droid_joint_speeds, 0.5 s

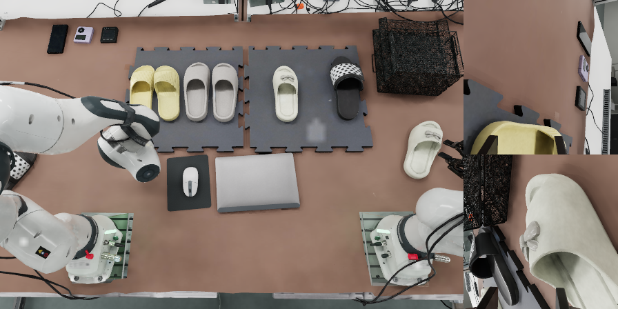R joints -28 4 -37 -161 73 114 -65, 284 -700 112, 72 47 -51, -51 -13 -85, 53. L joints -31 5 -5 -160 104 125 113, 420 430 115, 75 44 -49, 48 15 87, 51. Camera -44 24 1036, 32 2 -95, 0 -100 -2

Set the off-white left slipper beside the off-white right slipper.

[0.00, 0.00, 0.00, 0.00, 0.00, 0.00, 0.00, 0.40, -0.01, 0.02, -0.02, 0.05, -0.33, -0.13, -0.03, 0.42]
